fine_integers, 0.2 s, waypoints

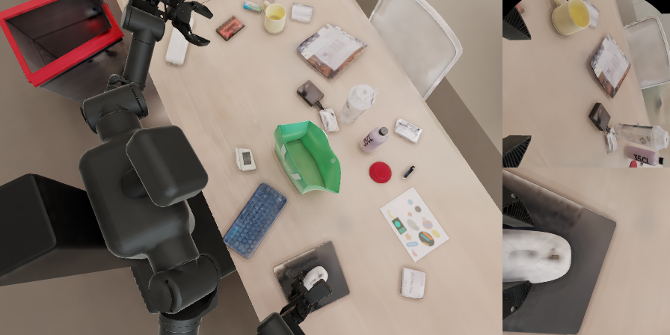R 308 -423 32, 52 13 -84, 24 -97 0, 63. L 381 549 218, 72 -39 -58, -50 -87 -3, 108. Camera 160 -222 1215, 11 23 -97, 90 -44 0
30789,-42302,3168,-29262,-3589,-8530,6295,38057,54938,21761,25300,-6969,13151,10800

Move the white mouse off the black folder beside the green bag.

33091,-36229,6869,-28409,-6278,-8263,2254,38057,54938,21761,25300,-6969,13151,10800
